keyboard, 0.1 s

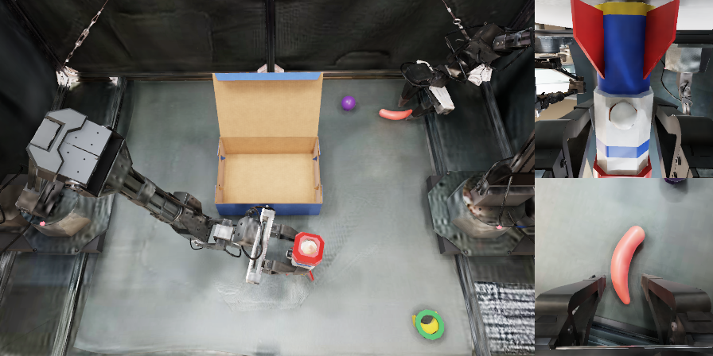R 355 810 589, -48 87 -12, -26 -2 97, 38. L 64 738 177, 97 3 -23, 23 1 97, 47. Camera 828, -2 90 43, 100 2 0

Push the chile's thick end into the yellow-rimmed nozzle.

R> x6 L> a1 r7 i1 x14
